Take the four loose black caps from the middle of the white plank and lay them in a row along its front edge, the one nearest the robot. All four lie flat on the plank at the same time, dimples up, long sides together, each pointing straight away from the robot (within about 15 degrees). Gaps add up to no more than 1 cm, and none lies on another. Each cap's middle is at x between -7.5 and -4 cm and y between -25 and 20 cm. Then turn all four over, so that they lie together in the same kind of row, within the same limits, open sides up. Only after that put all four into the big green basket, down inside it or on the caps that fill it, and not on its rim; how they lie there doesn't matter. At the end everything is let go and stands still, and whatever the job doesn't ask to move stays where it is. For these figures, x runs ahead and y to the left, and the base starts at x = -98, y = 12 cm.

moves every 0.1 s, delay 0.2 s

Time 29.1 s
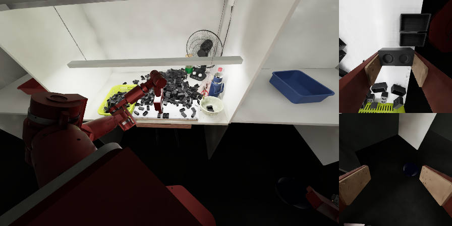C549 R666674267549566558576500436074e587639169 L473658393500600500492500400042e422612354 E542550

L487512494
L498517498
L501512499
L500506500
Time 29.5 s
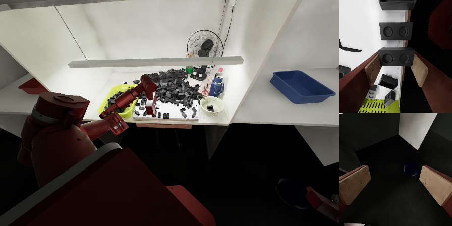C549 R666674267549565558576500436074e587639169 L464662389500600500492500400042e411615349 E542550

L500503500
hold
hold
hold
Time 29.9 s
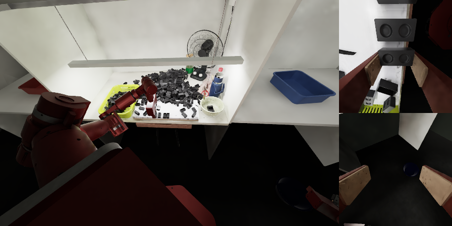C549 R666674267549565558576500436074e587639169 L463664389500600500492500400042e410616349 E542550

L504501502
L508502503
L507501501
L504501500
L501501500500501500514
